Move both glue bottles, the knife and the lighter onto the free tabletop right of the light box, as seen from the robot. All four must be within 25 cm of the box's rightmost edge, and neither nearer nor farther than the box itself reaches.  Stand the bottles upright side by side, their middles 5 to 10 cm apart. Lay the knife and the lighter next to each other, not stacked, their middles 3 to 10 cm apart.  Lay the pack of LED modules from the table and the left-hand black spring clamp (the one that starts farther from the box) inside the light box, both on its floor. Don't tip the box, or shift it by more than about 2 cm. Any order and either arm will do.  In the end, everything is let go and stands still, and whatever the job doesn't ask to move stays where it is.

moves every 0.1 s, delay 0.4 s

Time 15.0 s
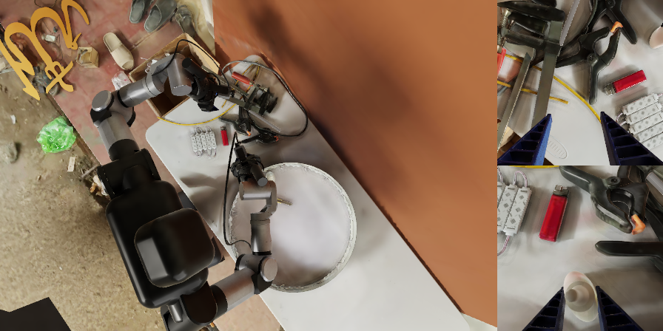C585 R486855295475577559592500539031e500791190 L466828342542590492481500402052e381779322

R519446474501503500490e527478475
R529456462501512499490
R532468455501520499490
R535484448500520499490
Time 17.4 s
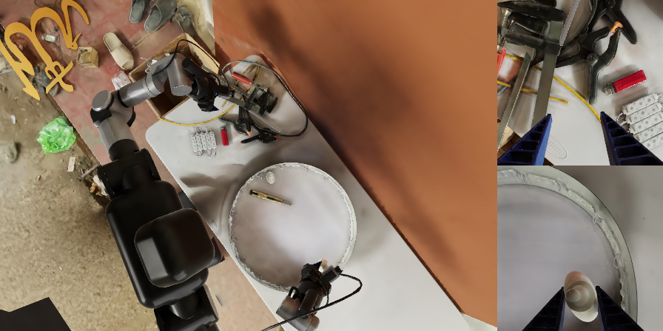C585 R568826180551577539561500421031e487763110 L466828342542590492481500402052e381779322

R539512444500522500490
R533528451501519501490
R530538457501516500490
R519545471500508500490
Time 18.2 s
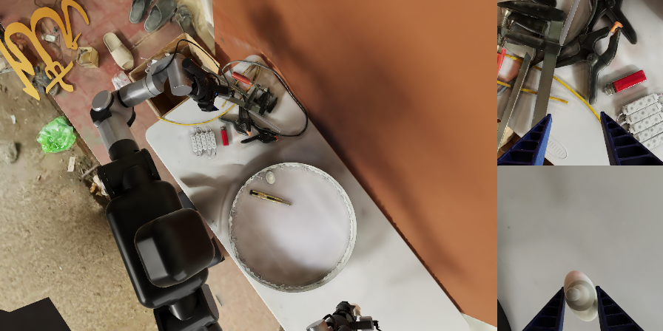C585 R597840139564576510516499401031e492771116 L466828342542590492481500402052e381779322

R500514500
R501506501
R500502501
hold
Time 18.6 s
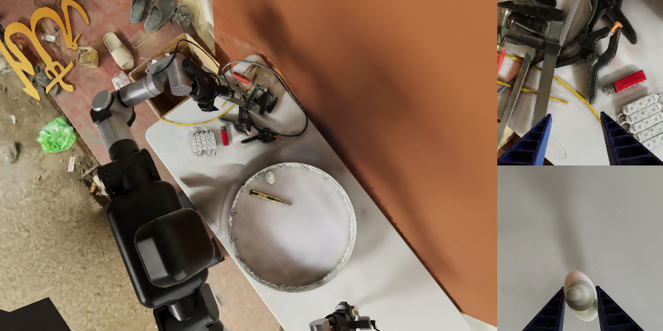C585 R598853136564576509516499401031e493777121 L466828342542590492481500402052e381779322

hold
hold
R500500501501500500522
R500500501501500500522
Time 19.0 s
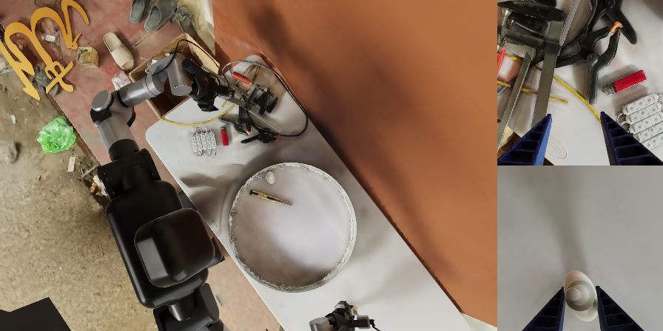C585 R598855136564576509515499401031e494778122 L466828342542590492481500402052e381779322

R496495499500501500518
R492491498
R483480499
R475471500
R466463511499496500500
R458462521499494501500
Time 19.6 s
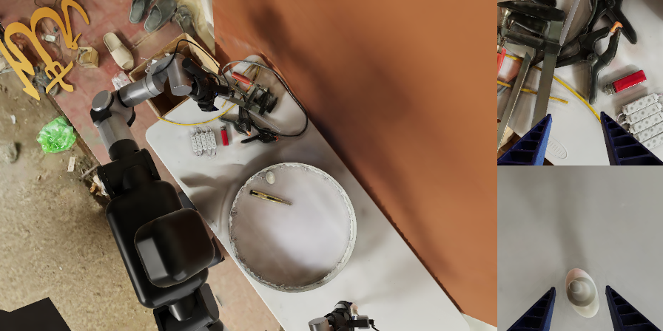C585 R597853136564576510515500401051e491776119 L466828342542590492481500402052e381779322

R457469537497484501500 Le499495502
R459477548496475502500 Le499494503
R463487556496475503500
R469493559496477502500
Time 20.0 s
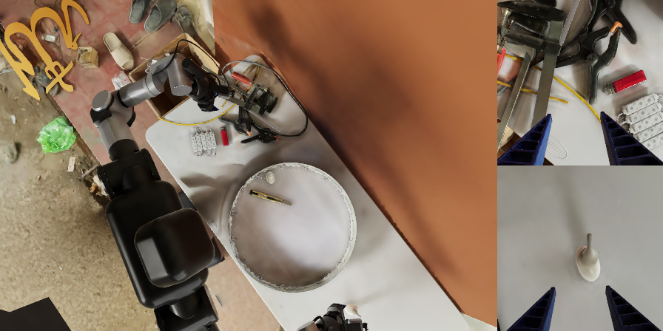C585 R584839140563577511517500402051e484768110 L466828342542590492481500402052e381778322

R469497561497477502505e511503506
R470496562497477502505
R470496563497477502500
R470495563497477502500
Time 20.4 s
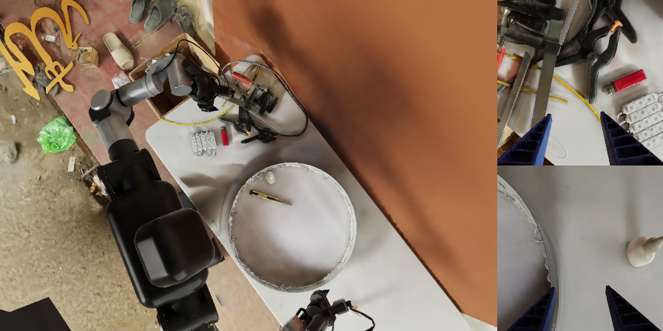C585 R569833161554580527550495413051e483760107 L465829342541591492481500402052e380777323

R470495562498477502500
R470495562498477502500
R470496562497477502500
R470495563497477502500
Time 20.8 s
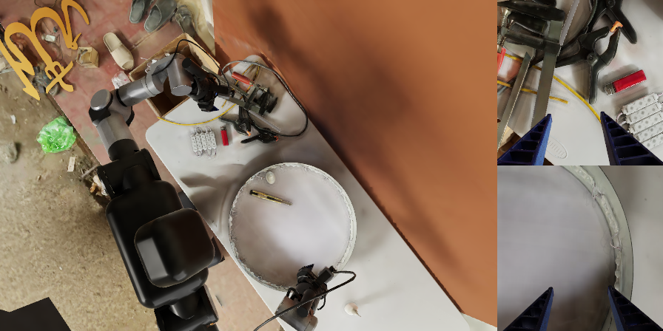C585 R557831186541583539576493435055e490762112 L466828342542591492481500402052e380777323

R470495562497477502505
R471495560497478501505
R471495561497478502500 L501504498
R471496560497477502500 L501508496500501500500
